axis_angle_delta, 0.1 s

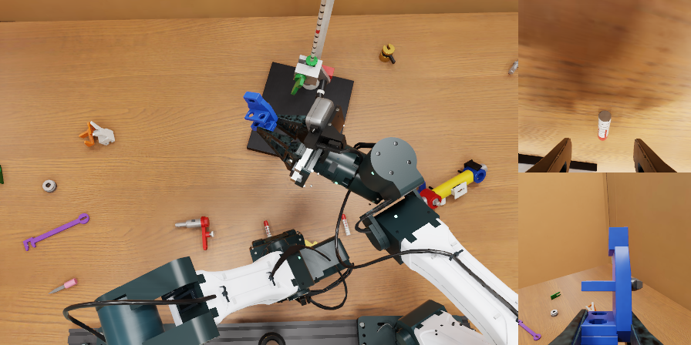R 306 20 339, 51 86 5, 86 -50 -5, 25. L 188 8 34, 49 12 -86, -26 97 -1, 40. Camera 34 43 928, 32 -1 -95, -3 -100 0

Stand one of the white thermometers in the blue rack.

right position: 0.0 0.0 0.0; gripper: 0.0
left position: 0.5 0.2 -0.9; rotation: 0.65 0.03 -0.76 1.5; gripper: 4.0
